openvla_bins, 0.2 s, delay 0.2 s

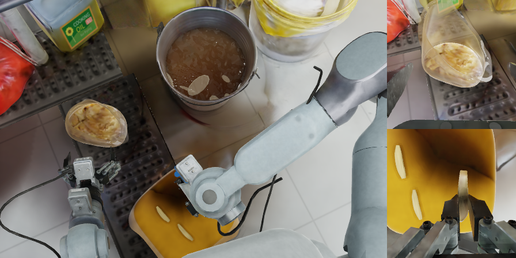R 20 178 1182, -6 20 98, 78 -60 17, 11. L -260 52 1220, -12 -66 74, 99 -13 5, 101. Camera 1437, 0 -26 -97

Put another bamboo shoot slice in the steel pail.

129 107 127 131 125 126 0 128 128 128 128 128 128 255
